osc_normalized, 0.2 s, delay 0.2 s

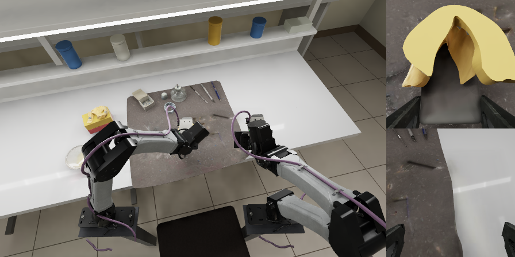R 287 -240 125, 77 1 -64, 1 -100 0, 89. L 319 19 45, 63 3 -77, 1 -100 -2, 54. Camera -150 -22 861, 54 1 -84, -1 -100 -2

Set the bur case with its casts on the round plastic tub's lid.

[0.000, 0.000, 0.000, 0.000, 0.000, 0.000, -1.00, -0.035, 0.306, 0.010, 0.002, -0.004, 0.030, 0.70]
